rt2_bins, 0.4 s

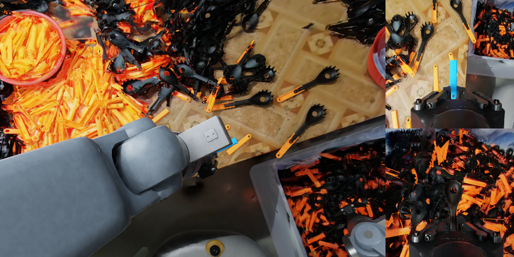R 308 -429 -251, 17 -29 -94, -87 -50 0, 12. L 464 39 114, 13 -34 -93, -91 -42 3, 12. Camera 407 82 736, 17 0 -99, 1 -100 0

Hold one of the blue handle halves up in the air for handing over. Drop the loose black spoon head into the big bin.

0 126 127 101 128 128 128 255 145 97 126 122 121 112 255
